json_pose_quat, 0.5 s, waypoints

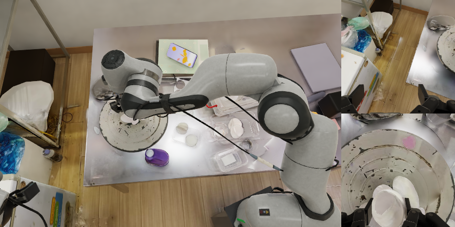R 575 1 187, 2 -1 -100, 0 -100 1, 52. L 350 374 415, 49 -1 -87, 2 -100 2, 90. Camera 122 17 1100, 37 -16 -92, -39 -92 0
{"right": {"position": [0.575, 0.001, 0.187], "rotation": [0.004, 1.000, 0.001, 0.012], "gripper": 0.052}, "left": {"position": [0.350, 0.374, 0.415], "rotation": [0.006, 0.967, 0.012, 0.256], "gripper": 0.090}}

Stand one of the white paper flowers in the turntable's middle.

{"right": {"position": [0.579, 0.007, 0.171], "rotation": [-0.002, 1.000, -0.003, 0.002], "gripper": 0.011}}
